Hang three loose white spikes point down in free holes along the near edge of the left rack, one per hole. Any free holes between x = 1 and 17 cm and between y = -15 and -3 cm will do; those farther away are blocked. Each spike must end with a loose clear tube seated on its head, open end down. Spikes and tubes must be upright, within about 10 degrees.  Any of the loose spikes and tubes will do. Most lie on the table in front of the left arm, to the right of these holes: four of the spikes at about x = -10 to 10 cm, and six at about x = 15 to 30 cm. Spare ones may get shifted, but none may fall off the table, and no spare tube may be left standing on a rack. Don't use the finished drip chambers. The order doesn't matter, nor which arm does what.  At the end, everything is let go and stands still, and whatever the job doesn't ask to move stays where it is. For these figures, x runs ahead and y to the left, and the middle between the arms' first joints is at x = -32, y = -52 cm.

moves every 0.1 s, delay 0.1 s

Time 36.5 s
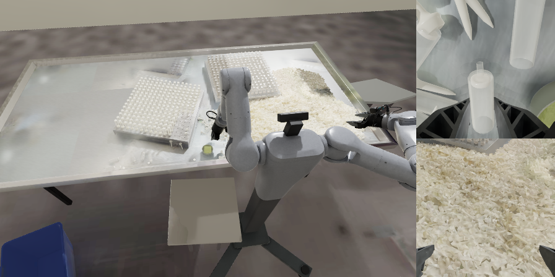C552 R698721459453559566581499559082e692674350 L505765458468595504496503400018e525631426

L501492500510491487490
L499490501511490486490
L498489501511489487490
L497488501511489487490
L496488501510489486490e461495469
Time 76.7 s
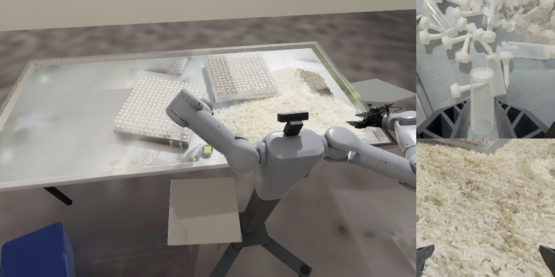C552 R698721459453559566581499559082e692674350 L498753464509594533581513442018e479635392

L491489482517494490490
L487490484517494490490
L483491486516494491490
L480492489515494491490
L478493490515494491490
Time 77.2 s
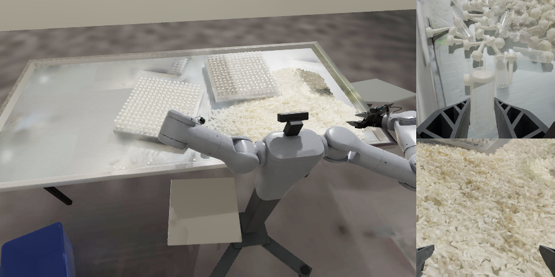C552 R698721459453559566581499559082e692674350 L492748457520577561588514454018e475636371

L475494493516494491490
L475496494515494491490
L475497496515494492490
L476497498516495492490
L476499498515495491490
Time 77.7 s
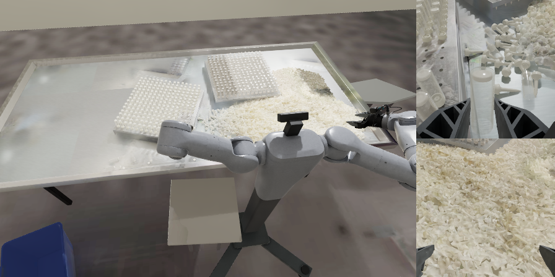C552 R698721459453559566581499559082e692674350 L481745455523554581593511466018e472641365

L476500499514495491490
L485501500509497495490
L488503501509497495490e492525491
L488501502512496494490e491531491
L490502502510497495490
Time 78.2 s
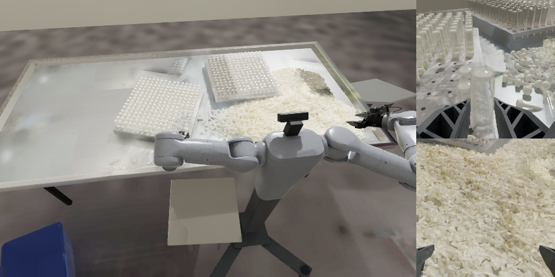C552 R698721459453559566581499559082e692674350 L470744455522529593597505475018e467654362

L494504502508498496490
L495506502508498496490
L498507500506498496490
L499504500503499498490
L500503501
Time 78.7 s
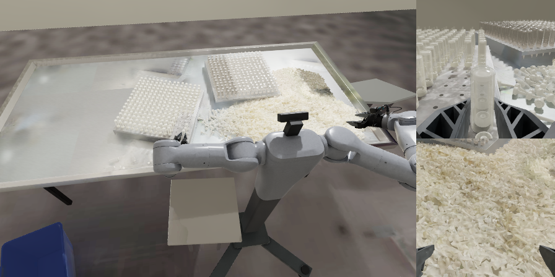C552 R698721459453559566581499559082e692674350 L467746455520516597598501480018e464664362

L500503501e500508494
L501504501e500508494
L500503502
L501503501
L501502501
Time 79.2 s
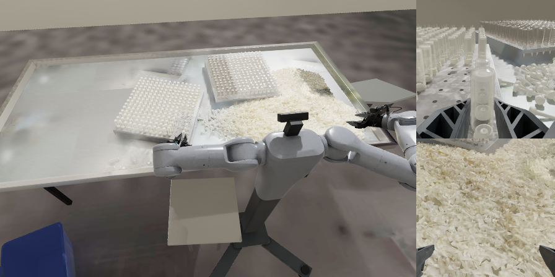C552 R698721459453559566581499559082e692674350 L467749455520515597598500480018e463667361

hold
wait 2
L500500500
L500500499
L501501499
L501503500
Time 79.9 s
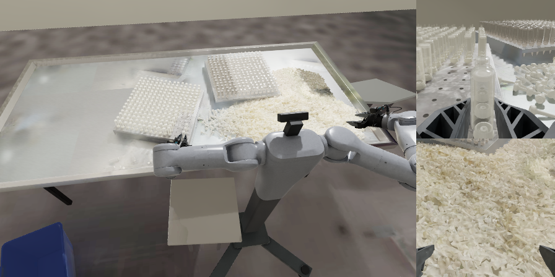C552 R698721459453559566581499559082e692674350 L467749455519515597598501480018e463668361

L500503500
L500503500
L500503500
L500504500
L500504500
